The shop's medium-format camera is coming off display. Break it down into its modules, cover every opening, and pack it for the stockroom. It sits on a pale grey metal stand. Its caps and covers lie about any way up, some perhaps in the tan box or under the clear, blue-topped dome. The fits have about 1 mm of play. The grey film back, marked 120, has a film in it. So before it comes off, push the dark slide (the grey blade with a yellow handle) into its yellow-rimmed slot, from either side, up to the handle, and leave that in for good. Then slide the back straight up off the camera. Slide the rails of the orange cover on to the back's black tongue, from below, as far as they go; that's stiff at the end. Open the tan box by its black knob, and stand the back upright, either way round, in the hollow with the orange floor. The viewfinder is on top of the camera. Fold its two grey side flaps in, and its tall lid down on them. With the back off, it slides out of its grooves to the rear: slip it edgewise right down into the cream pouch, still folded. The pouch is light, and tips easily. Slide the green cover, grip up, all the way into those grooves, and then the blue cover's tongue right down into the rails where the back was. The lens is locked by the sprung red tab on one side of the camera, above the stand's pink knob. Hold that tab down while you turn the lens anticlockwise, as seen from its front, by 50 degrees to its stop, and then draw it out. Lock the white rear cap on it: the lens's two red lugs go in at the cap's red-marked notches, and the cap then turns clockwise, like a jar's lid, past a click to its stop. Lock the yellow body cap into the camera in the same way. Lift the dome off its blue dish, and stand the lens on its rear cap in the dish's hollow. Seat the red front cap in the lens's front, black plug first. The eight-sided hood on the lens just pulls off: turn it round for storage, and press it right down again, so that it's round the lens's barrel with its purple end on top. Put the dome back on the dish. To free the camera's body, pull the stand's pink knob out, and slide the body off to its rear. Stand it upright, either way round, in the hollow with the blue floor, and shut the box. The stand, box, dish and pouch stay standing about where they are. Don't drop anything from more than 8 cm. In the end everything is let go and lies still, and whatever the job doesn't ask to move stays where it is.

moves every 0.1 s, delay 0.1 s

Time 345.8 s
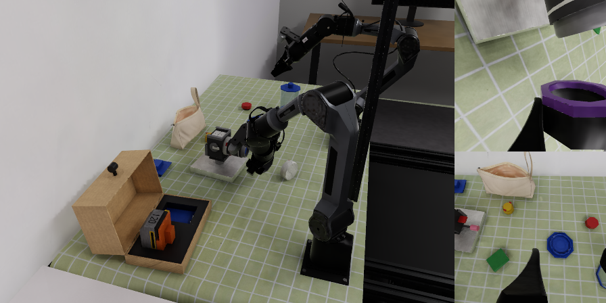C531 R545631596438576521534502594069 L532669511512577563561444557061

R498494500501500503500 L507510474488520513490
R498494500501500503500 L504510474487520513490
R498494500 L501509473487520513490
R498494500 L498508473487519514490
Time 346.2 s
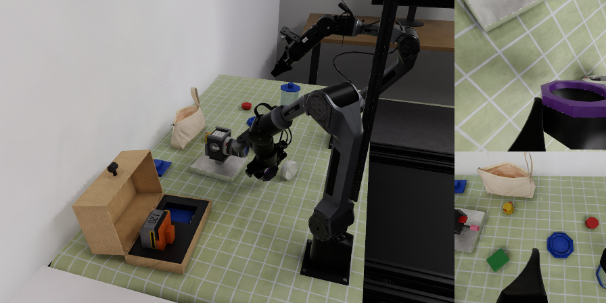C531 R545631596438576521534502594069 L534672502512586550579461548061

R498494501 L496507473487519514490
R498495500 L493505473487518514490
R499496500 L491504475488517514490
R499496500 L493503482491512510490
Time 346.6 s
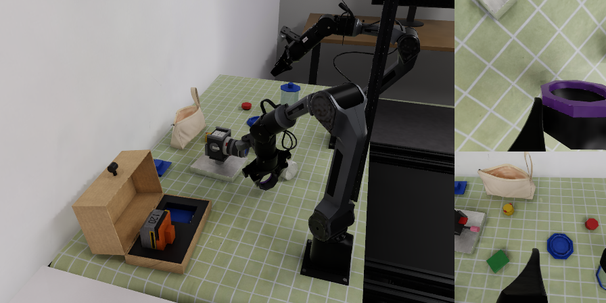C531 R545631597437575521534502594069 L533674494507593536592480534061

R499496500 L493502485492511509490
R499496500 L493502487493509508490
R499496500 L493502488493509508490
R499496500 L494502489494508507490
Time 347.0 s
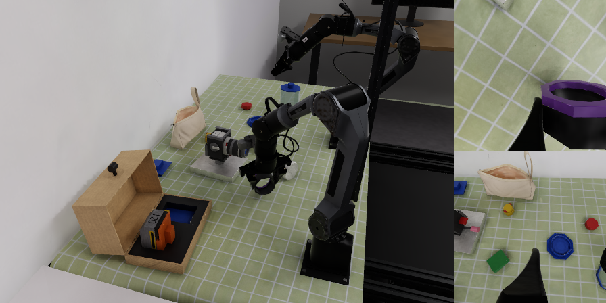C531 R545631596437575521534502594069 L531675489501596528597492524061

R499496500 L496504493496505505490
R499496500 L497506495497503503490
R499496500 L499508498498502502490
R499496500 L498509500
